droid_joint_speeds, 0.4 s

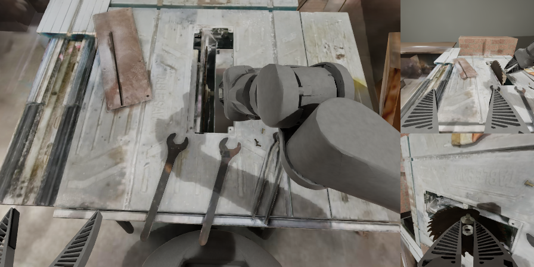R joints 3 -28 -74 -100 157 56 -50, 641 0 44, 53 20 -83, -83 -8 -55, 24. L joints 128 -4 -9 -162 -5 16 -6, 332 268 165, 92 1 -39, 1 -100 -1, 119. Camera 317 40 551, 39 3 -92, 4 -100 -1

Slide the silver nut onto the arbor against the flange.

[0.02, 0.12, 0.11, 0.27, 0.15, -0.09, -0.05, 0.90, 0.00, 0.00, 0.00, 0.00, 0.00, 0.00, 0.00, 0.01]
